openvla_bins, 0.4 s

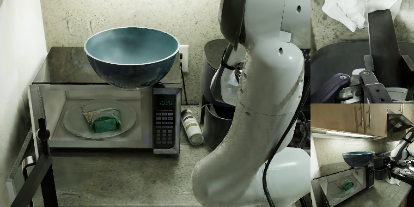R 308 97 1394, -1 66 75, -100 1 -2, 34. Camera 928, 0 -86 -51

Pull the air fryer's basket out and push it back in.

128 134 117 128 128 128 0
